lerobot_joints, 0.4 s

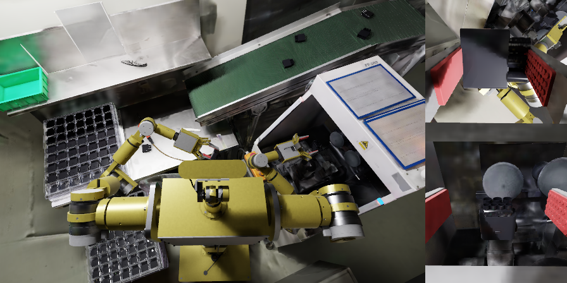R joints -93 94 -141 110 81 120 71, 399 -517 282, 34 -93 -13, -94 -33 -3, 82. L joints -115 -82 132 -104 -75 75 -83, 348 -6 293, -23 -87 -43, 58 -48 65, 53. Camera -146 -1 1341, 47 0 -88, -1 -100 -1
{"right_j1.pos": -92.9, "right_j2.pos": 94.2, "right_j3.pos": -141.4, "right_j4.pos": 110.2, "right_j5.pos": 80.7, "right_j6.pos": 120.2, "right_j7.pos": 70.7, "right_grip.pos": 99, "left_j1.pos": -114.5, "left_j2.pos": -82.2, "left_j3.pos": 131.9, "left_j4.pos": -104.3, "left_j5.pos": -75.1, "left_j6.pos": 75.3, "left_j7.pos": -83.2, "left_grip.pos": 64}

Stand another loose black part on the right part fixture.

{"right_j1.pos": -92.9, "right_j2.pos": 94.2, "right_j3.pos": -141.4, "right_j4.pos": 110.2, "right_j5.pos": 80.7, "right_j6.pos": 120.2, "right_j7.pos": 70.7, "right_grip.pos": 100, "left_j1.pos": -113.8, "left_j2.pos": -81.7, "left_j3.pos": 131.3, "left_j4.pos": -105.7, "left_j5.pos": -77.0, "left_j6.pos": 74.6, "left_j7.pos": -85.7, "left_grip.pos": 14}
